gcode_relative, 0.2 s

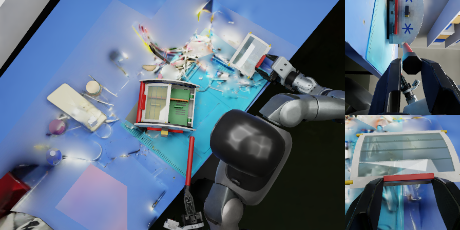R 86 -336 47, 89 -14 -43, -9 -99 13, 50. L 70 161 60, 69 -72 -1, 1 0 100, 20. Camera 130 154 1206, 10 -15 -98, -84 -55 0

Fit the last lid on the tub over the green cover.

T1 G91 G1 X13.5 Y58.5 Z-6.4 A2.2 B-5.2 C8.1 S6.5
T2 G91 G1 X0.0 Y0.0 Z0.0 A0.0 B0.0 C0.0 S0.0
